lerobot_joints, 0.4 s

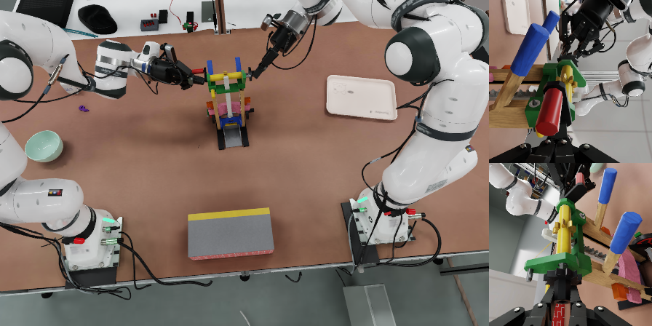R joints 18 23 3 -101 57 90 -66, 427 -107 288, -59 68 -44, 61 3 -79, 21. L joints -1 23 -21 -120 -82 96 50, 413 88 289, -37 -93 -1, 1 -1 100, 0. Camera -264 -18 1050, 42 -2 -91, -8 -100 -1
{"right_j1.pos": 18.4, "right_j2.pos": 23.0, "right_j3.pos": 2.9, "right_j4.pos": -101.2, "right_j5.pos": 57.4, "right_j6.pos": 89.9, "right_j7.pos": -66.5, "right_grip.pos": 23, "left_j1.pos": -1.3, "left_j2.pos": 23.0, "left_j3.pos": -21.0, "left_j4.pos": -120.4, "left_j5.pos": -82.3, "left_j6.pos": 95.7, "left_j7.pos": 50.4, "left_grip.pos": 0}

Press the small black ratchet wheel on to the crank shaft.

{"right_j1.pos": 18.8, "right_j2.pos": 23.4, "right_j3.pos": 3.6, "right_j4.pos": -100.7, "right_j5.pos": 57.7, "right_j6.pos": 90.8, "right_j7.pos": -65.8, "right_grip.pos": 0, "left_j1.pos": -0.8, "left_j2.pos": 24.5, "left_j3.pos": -21.1, "left_j4.pos": -120.0, "left_j5.pos": -83.1, "left_j6.pos": 93.6, "left_j7.pos": 46.7, "left_grip.pos": 0}
